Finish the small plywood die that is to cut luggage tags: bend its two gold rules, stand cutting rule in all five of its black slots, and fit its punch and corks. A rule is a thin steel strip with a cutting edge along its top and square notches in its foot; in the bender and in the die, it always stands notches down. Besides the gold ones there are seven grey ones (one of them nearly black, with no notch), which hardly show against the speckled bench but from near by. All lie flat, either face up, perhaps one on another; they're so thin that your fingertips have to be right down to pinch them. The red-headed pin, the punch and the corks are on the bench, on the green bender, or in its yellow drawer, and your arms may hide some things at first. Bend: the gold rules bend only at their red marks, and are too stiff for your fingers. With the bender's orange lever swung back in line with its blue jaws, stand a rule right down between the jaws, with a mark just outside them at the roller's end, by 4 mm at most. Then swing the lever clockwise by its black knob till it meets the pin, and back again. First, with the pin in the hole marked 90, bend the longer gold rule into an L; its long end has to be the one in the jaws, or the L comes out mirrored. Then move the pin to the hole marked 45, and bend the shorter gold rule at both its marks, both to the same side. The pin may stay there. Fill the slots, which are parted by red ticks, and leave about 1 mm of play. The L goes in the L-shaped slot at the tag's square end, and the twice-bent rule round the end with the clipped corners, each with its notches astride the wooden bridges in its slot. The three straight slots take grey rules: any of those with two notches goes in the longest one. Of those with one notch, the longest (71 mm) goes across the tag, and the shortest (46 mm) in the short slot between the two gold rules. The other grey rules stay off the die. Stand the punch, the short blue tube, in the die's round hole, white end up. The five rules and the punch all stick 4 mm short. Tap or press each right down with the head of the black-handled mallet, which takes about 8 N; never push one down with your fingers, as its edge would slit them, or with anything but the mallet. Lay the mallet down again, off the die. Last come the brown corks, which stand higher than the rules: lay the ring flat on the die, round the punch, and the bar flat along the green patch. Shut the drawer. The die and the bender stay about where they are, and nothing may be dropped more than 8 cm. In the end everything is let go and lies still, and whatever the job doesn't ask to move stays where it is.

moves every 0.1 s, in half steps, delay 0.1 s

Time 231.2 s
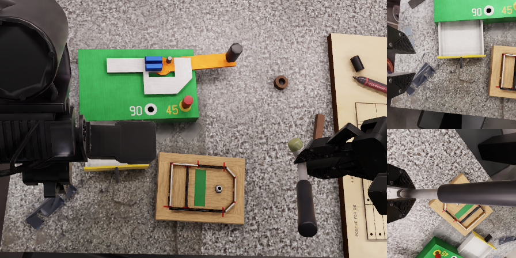C572 R581689289452588501437464569014e624610216 L480686282500600501504501400030e415593301

R544500518522476485490
R546498522523476482490
R544496523523478482490
R543496521524478484490
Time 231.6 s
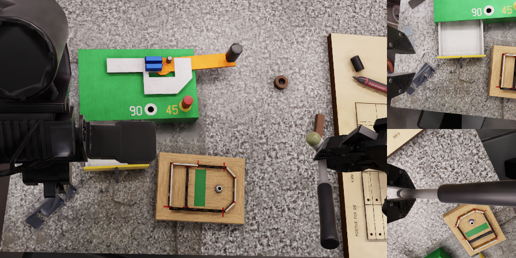C572 R590690292463593508421465550014e624609217 L480686282500600501504501400030e415593301

R544498518523476482490
R546500518523476482490
R543502519524476484490
R545506516521476483490
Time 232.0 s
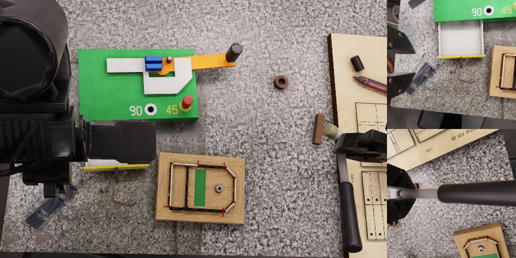C572 R600690296474595518409469529014e625607216 L480686282500600501504501400030e415593301

R545510514521476483490
R541512516521476483490
R542516513521476483490
R541518511521476483490
